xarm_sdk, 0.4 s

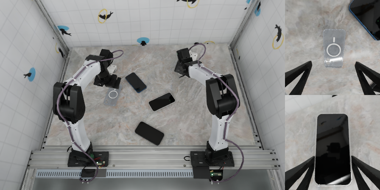R 497 -225 80, 59 -18 -79, -37 -93 -7, 75. L 380 215 95, 11 -3 -99, -22 -98 0, 92. Camera -163 -14 951, 49 5 -87, 1 -100 -5
right.set_servo_cartesian([497.1, -224.6, 79.8, -174.9, -37.7, -25.0])
right.set_gripper_position(682)
left.set_servo_cartesian([380.5, 215.3, 94.6, 179.9, -6.2, -12.5])
left.set_gripper_position(842)

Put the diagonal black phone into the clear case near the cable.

right.set_servo_cartesian([499.8, -223.5, 83.5, -174.3, -38.1, -25.3])
right.set_gripper_position(304)
left.set_servo_cartesian([383.3, 214.8, 96.6, 179.5, -7.2, -12.4])
left.set_gripper_position(850)
